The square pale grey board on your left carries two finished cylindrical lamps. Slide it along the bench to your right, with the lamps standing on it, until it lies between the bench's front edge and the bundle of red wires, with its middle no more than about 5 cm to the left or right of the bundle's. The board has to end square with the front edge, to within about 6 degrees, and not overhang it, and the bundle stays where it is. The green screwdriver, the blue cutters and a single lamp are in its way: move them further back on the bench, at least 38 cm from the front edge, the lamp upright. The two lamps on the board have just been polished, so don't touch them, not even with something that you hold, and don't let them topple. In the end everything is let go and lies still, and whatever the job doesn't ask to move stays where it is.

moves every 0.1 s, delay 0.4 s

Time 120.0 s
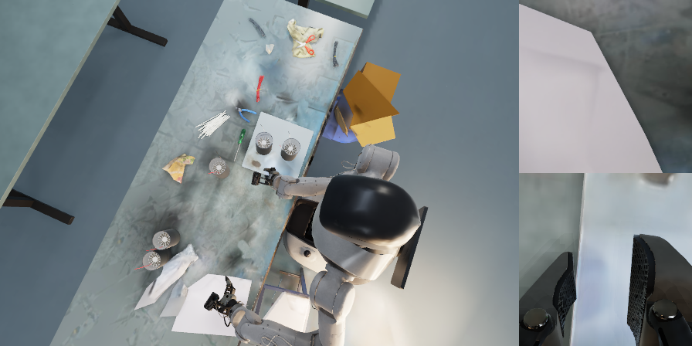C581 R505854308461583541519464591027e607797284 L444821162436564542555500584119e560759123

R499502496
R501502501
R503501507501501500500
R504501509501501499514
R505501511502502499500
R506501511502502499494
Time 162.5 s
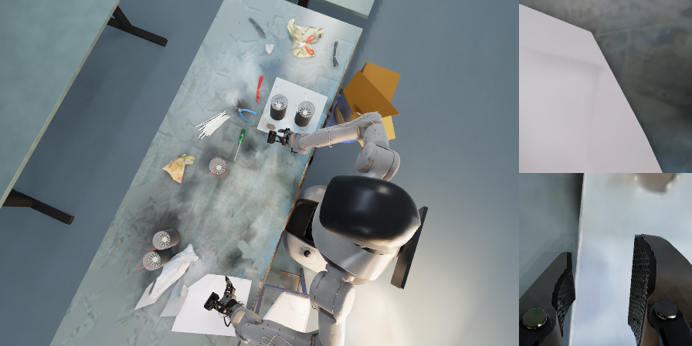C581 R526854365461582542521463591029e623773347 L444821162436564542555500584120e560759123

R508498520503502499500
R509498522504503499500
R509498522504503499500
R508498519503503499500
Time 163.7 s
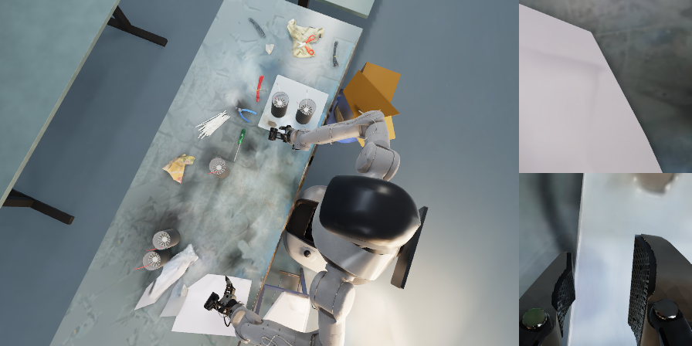C581 R527853369461582542521463591029e624772348 L444821162436564542555500584120e560759123

R502500502501501499500
R501501499
R500501498
R499501496500500500500
R499501495
R500500496
R502500497
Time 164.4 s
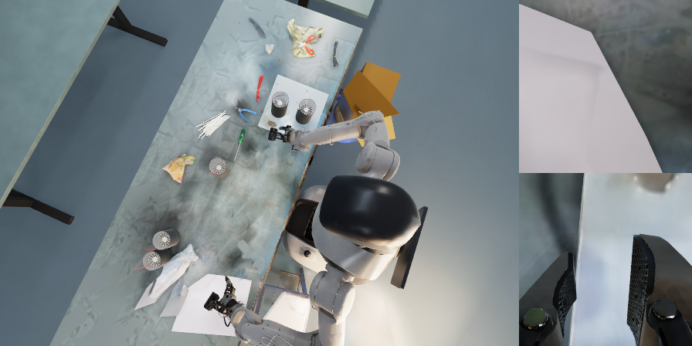C581 R527853368462582543521462590027e624772347 L444821162436564542555500584120e560759123

R503500499
R503500502
R502500502
hold
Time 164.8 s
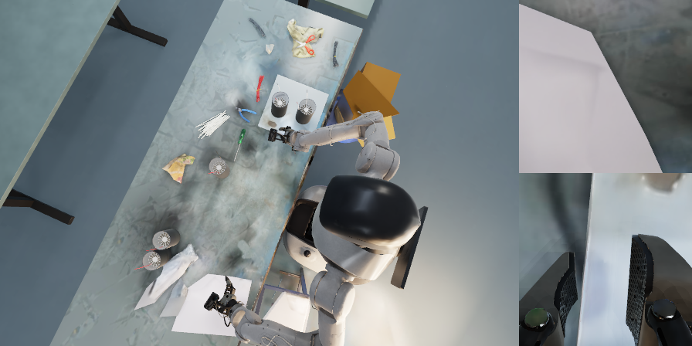C581 R527853367462582543521462590026e623773347 L444821162436564542555500584120e560759123

hold
hold
hold
hold
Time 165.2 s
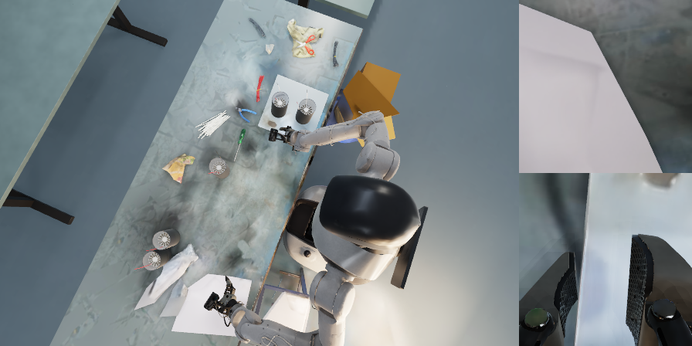C581 R528853367461582543521462590026e624772347 L444821162436564542555500584120e560759123

hold
R499500499
R498501497
R500500502
R502500508
R504499511501501500500
R504499510
R505498511502502499500
R506498513503502499500
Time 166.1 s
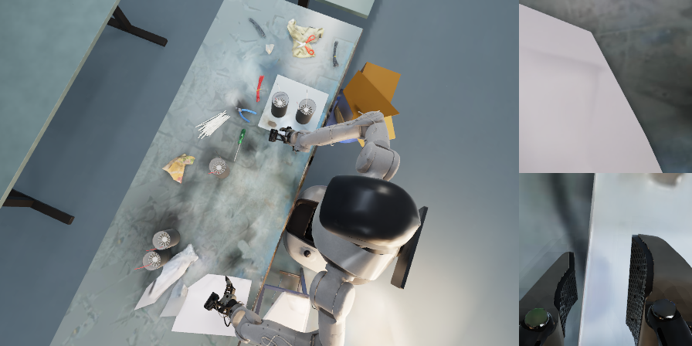C581 R528854367461582543521463590026e624772347 L444821162436564542555500584120e560759123

R506498514503502499500
R507498516503502499500
R508498517503502499500
R508499518503502499500
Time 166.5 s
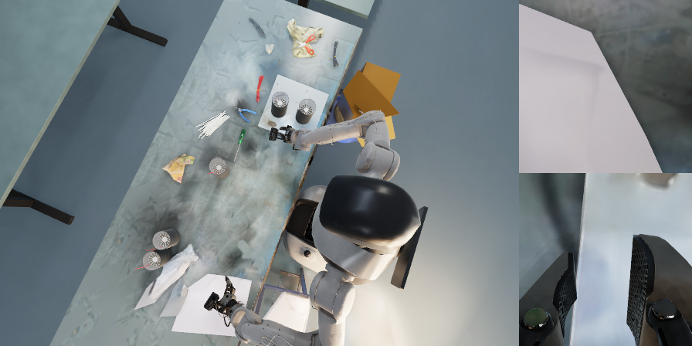C581 R528853368461582542521463591028e625771348 L444821162436564542555500584120e560759123

R508499519503502498500
R509499520503503498500
R510499522503503498500
R510499523503503499500
R510499524503503499500
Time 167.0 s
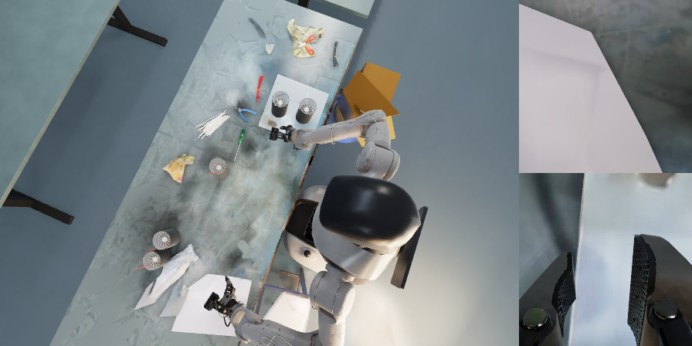C581 R528853369460582542520464591029e625771348 L444821162436564542555500584120e560759123

R510499523504503498500
R510499524504503498500
R510499524504503498500
R510499523504503498500
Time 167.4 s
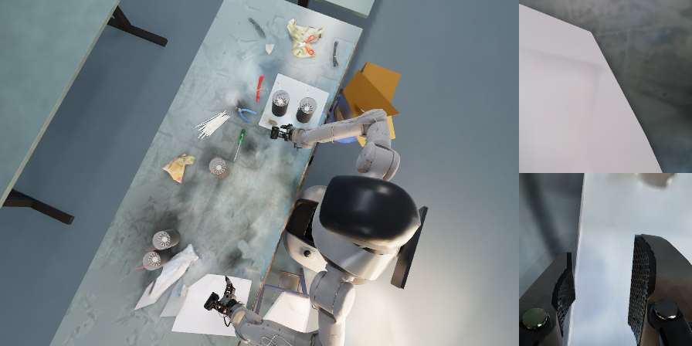C581 R529853370460582541520464591029e626770349 L444821162436564542555500584120e560759123

R509499521504504498507
R508499518503503499500
R508499517503503499500
R508499517503503498500
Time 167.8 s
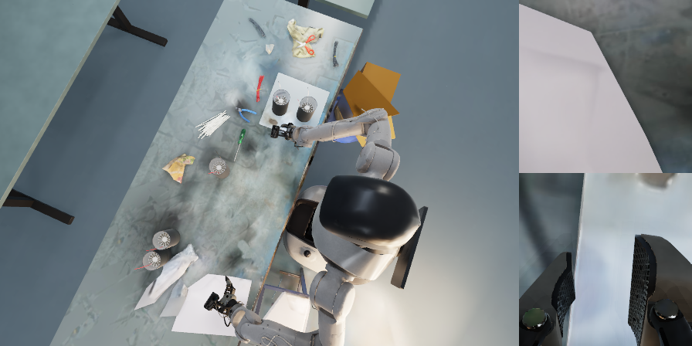C581 R530853372460582541520464591029e626769349 L444821162436564542555500584120e560759123

R508499517504503498500
R508499517504503498500
R507499517504503498500
R507499517503503498500
